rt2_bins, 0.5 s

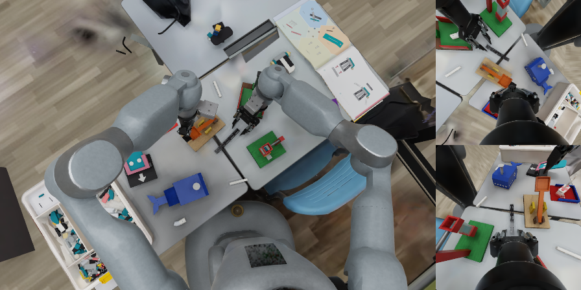R 474 -14 11, -33 38 -87, 76 64 -1, 40. L 452 173 122, -24 9 -97, -91 33 26, 0. Camera 257 85 1165, 14 -2 -99, -10 -100 0

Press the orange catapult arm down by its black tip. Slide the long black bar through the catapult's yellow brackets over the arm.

0 128 128 128 129 127 128 255 119 140 77 128 128 128 255
